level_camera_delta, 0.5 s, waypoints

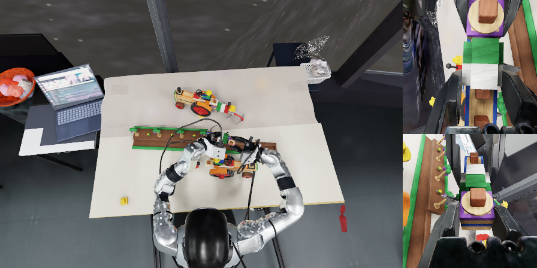R 113 810 289, -85 20 48, 18 -76 62, 31. L 62 811 306, 64 56 52, -16 77 -62, 37. Camera 1031, -2 93 37, 100 2 0

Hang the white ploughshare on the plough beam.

R500500500500499500486 L500500500500501500519
